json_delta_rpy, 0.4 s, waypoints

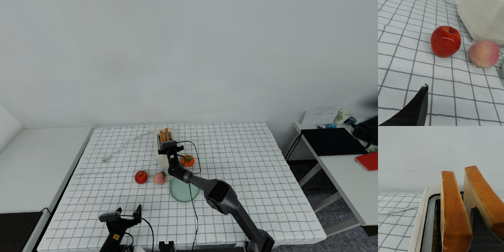R 517 99 189, 97 22 -13, 21 -98 -5, 22. L 166 275 126, 90 -11 -41, 0 -97 26, 100. Camera -98 -25 942, 70 0 -72, -3 -100 -3

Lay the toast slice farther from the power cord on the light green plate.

{"right": {"position": {"x": 0.0, "y": -0.1, "z": 0.0}, "rotation": {"roll": 0.0, "pitch": -0.1, "yaw": 0.0}, "grip": 0.08}, "left": {"position": {"x": 0.0, "y": 0.0, "z": 0.1}}}
